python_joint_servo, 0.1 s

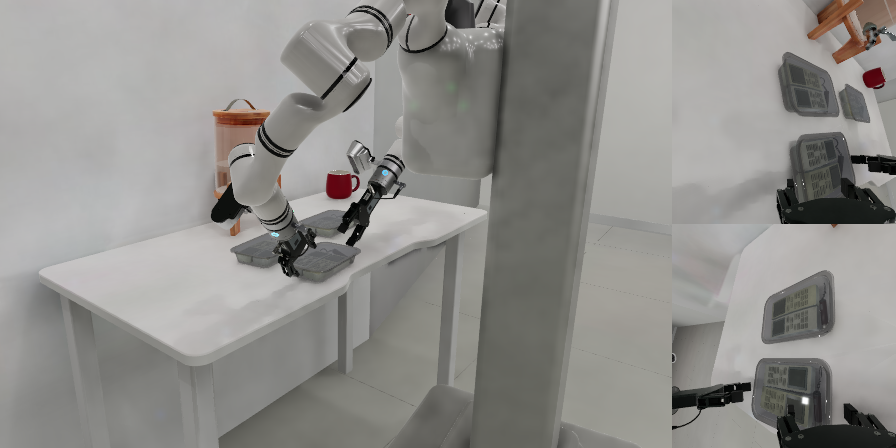R joints 32 94 -164 -94 30 14 84, 224 39 59, 16 71 -69, 13 -71 -70, 62. L joints 3 -76 127 73 -127 -50 43, 218 222 58, 23 -69 -68, -11 -72 69, 62. Camera -394 1014 425, 53 -80 -28, -83 -56 0
right.servo_j([0.564, 1.638, -2.863, -1.637, 0.517, 0.248, 1.463])
right.gripper.move(0.062)
left.servo_j([0.051, -1.318, 2.218, 1.282, -2.214, -0.868, 0.754])
left.gripper.move(0.062)

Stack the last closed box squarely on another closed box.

right.servo_j([0.577, 1.691, -2.868, -1.569, 0.517, 0.231, 1.460])
left.servo_j([0.039, -1.367, 2.235, 1.262, -2.200, -0.840, 0.749])
